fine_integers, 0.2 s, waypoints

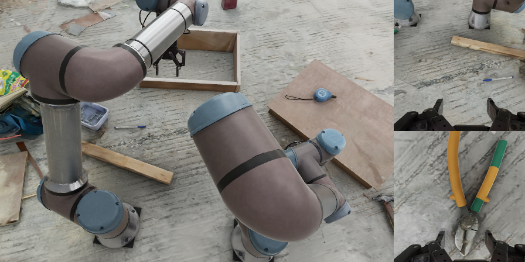R 242 -397 19, 0 0 -100, 42 91 0, 69. L 550 142 211, -50 -2 -87, -4 100 0, 76. Camera -141 -34 920, 53 4 -85, 11 -99 3
24249,-39659,1905,6775,30675,-38,6857,54994,14227,21104,573,-26167,157,7552

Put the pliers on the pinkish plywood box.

22385,-38563,1729,6889,30727,36,8760,54990,14225,21111,573,-26164,160,7598
